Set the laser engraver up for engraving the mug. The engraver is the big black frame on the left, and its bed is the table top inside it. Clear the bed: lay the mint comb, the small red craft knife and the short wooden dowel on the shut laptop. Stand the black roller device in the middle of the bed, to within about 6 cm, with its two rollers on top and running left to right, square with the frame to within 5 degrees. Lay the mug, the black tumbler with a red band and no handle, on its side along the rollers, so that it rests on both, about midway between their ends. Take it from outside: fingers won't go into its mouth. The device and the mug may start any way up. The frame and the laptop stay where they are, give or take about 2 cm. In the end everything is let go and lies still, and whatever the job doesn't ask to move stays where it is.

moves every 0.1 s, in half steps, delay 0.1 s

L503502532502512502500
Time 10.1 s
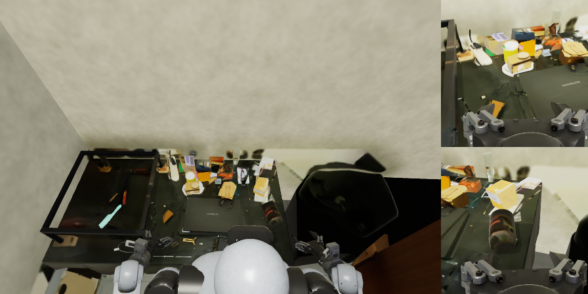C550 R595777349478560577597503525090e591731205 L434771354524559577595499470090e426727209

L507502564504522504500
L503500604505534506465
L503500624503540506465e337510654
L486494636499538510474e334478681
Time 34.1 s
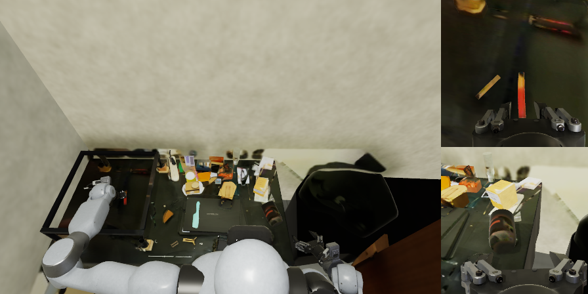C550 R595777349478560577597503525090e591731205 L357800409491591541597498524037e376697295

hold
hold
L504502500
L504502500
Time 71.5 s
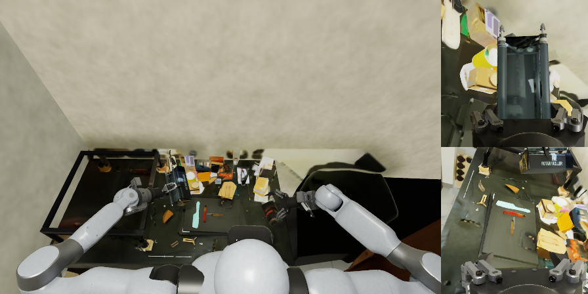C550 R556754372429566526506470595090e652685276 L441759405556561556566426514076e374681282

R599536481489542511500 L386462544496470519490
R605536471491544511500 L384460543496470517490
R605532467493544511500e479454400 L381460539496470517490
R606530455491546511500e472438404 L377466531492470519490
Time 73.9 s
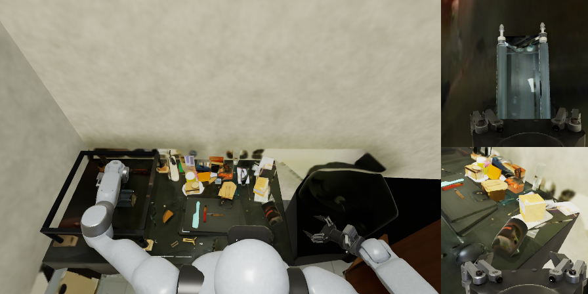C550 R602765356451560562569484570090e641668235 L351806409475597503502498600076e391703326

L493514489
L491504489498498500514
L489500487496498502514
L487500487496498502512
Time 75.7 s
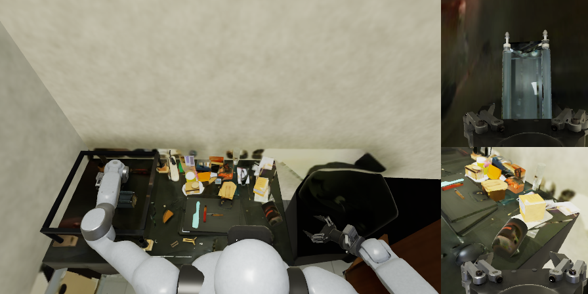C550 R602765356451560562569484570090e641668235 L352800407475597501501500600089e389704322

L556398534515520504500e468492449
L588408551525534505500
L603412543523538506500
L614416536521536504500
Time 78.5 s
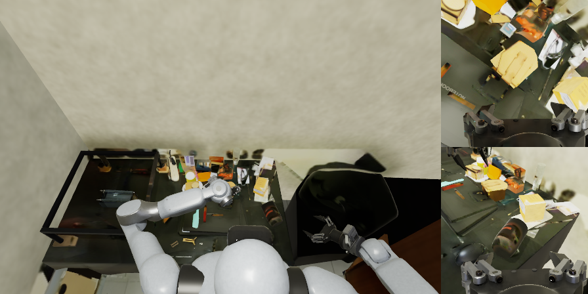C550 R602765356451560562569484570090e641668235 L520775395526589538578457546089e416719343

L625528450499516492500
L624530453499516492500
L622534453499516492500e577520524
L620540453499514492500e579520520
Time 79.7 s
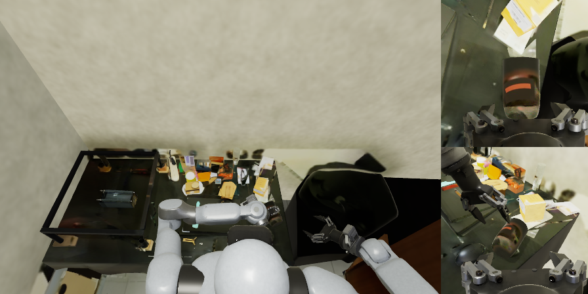C550 R602765356451560562569484570090e641668235 L565791378541585532581450530089e446730350

L504498500e499490506
L502496504
L502496502
L502496502
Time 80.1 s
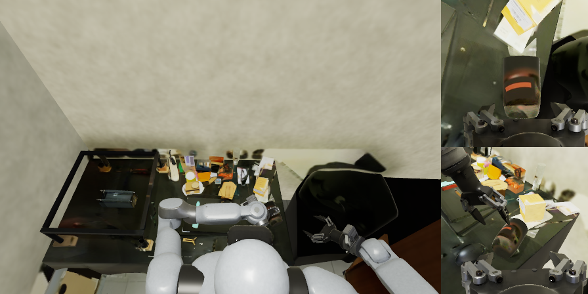C550 R602765356451560562569484570090e641668235 L565791377542585532581449530089e446729351

L502496502
L502496502
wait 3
L503512510500502500500
L504526522
L505546530500502500500
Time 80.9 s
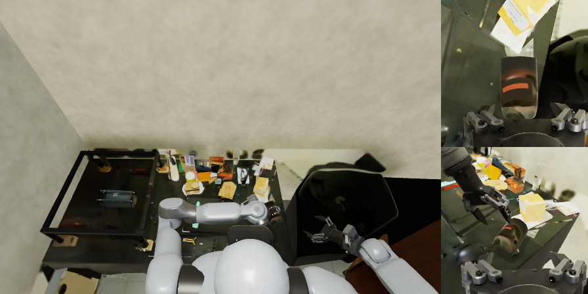C550 R602765356451560562569484570090e641668235 L567792380543585532581448529089e447730350

L509558527
L512562523
L518558520
L516550514
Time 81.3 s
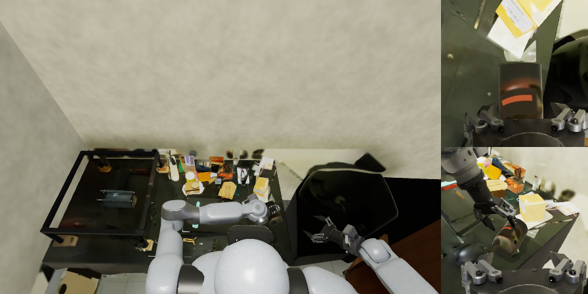C550 R602765356451560562569484570090e641668235 L570802385544584532581448528089e450732349

L511542511
L507532507
L507524505e513516491
L502516504e507514491
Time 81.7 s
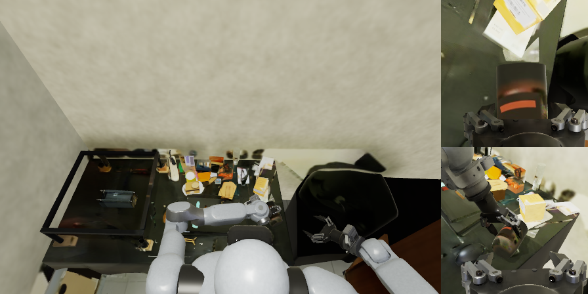C550 R602765356451560562569484570090e641668235 L573808387543584532581448528089e453735348

L500510500
L498506500498500502462
L498504500498500502462
L498502500500500500472
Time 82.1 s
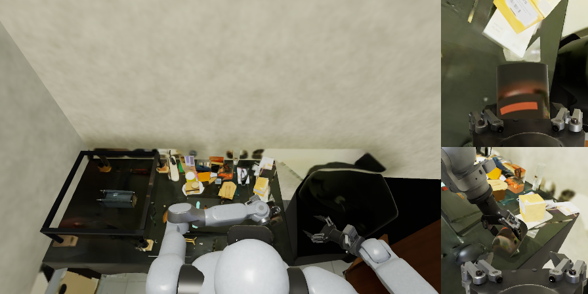C550 R602765356451560562569484570090e641668235 L573809387543585531581449528079e454736347

L498504500500500500472
L498504500500500500472
L498488500
L498472500
L500448502
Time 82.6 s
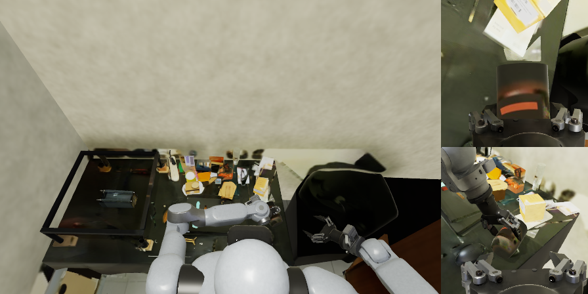C550 R602765356451560562569484570090e641668235 L572808386542586531582450528079e454735348

L505432506
L505452506
L505478506
L500494504
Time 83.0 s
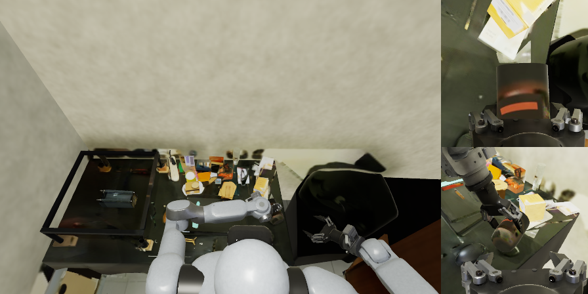C550 R602765356451560562569484570090e641668235 L573800386543585531581449528079e453732350

L500496504
L500496504
L500494504
L500494504
L500496502
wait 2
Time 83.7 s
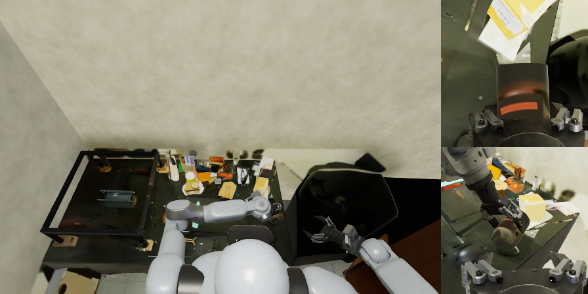C550 R602765356451560562569484570090e641668235 L573799387543585531581449528079e452732350

hold
L482478502500498502490
L462456504498494502490
L437432511498492502490
L419424513498490504490
L408430520501488506490
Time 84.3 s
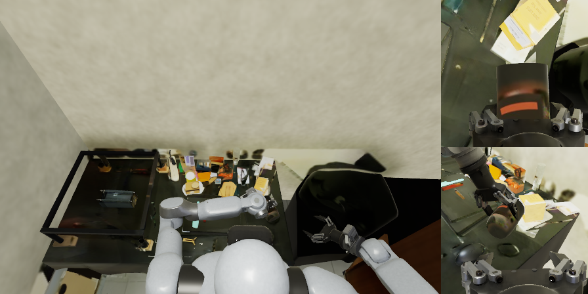C550 R602765356451560562569484570090e641668235 L560789388538587532581452534079e444727351

L406436522500488504490
L398448527500488504490
L395452535501488506490
L395460537501488506490
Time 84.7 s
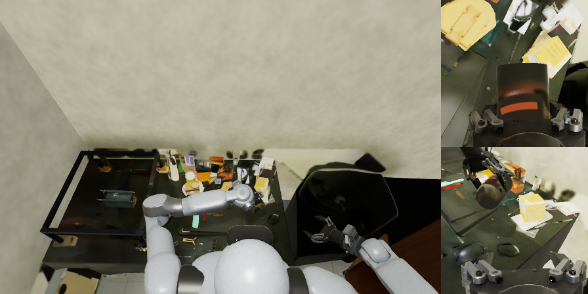C550 R602765356451560562569484570090e641668235 L539778394531588535579456541079e430721350

L396462539501486506490
L391468538501486506490
L394468539503486506490
L390472540503486506490e435462473
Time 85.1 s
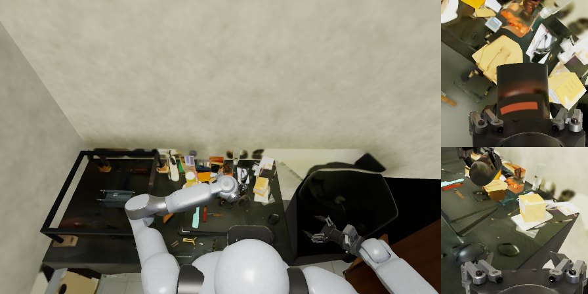C550 R602765356451560562569484570090e641668235 L517772402524589538577459549079e416714346

L392474540503486506490e437464471
L388476542503486506490
L389478538502486504490
L387476538502484504490
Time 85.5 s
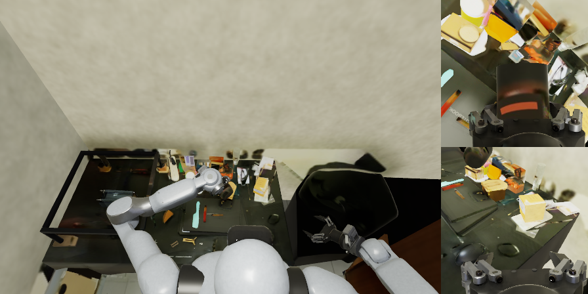C550 R602765356451560562569484570090e641668235 L495767409517589542573460556079e404708339

L387476536502484504490
L385476536503484506490
L383478535503484506490
L385478532502484504490
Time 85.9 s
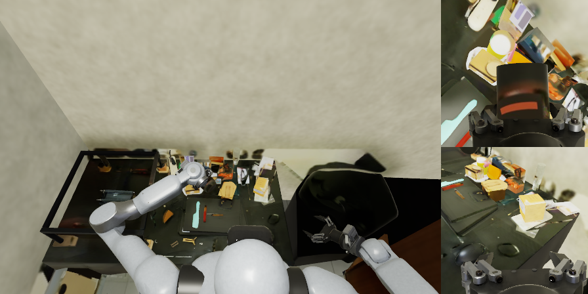C550 R602765356451560562569484570090e641668235 L472762416509589544568462563079e395704330

L383478531502484504490
L382476529504482504490
L382476527504482504490e471496459
L382478523502484504490e476498460
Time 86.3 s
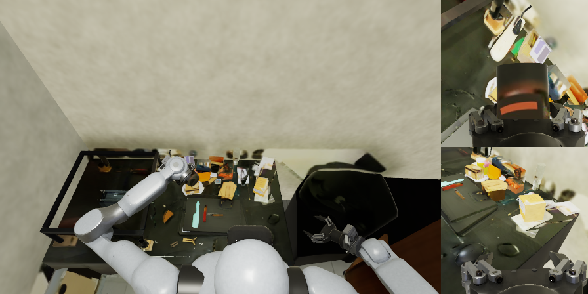C550 R602765356451560562569484570090e641668235 L449757421502588547562462569079e388701322

L379484519500484504490
L377486515500482504490
L377484515500482502490
L378484511500482502490
